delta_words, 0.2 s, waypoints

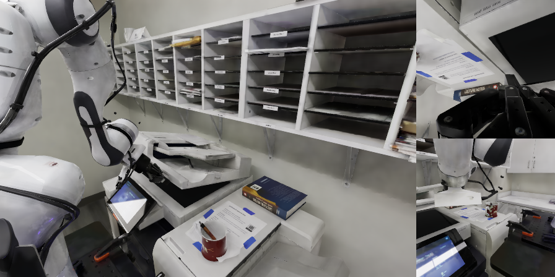R -186 467 763, 68 72 14, -20 0 98, 0. Camera 616, 0 34 94, 100 1 0

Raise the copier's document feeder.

R right 19 up 28 away 12 ccw 1 open 1
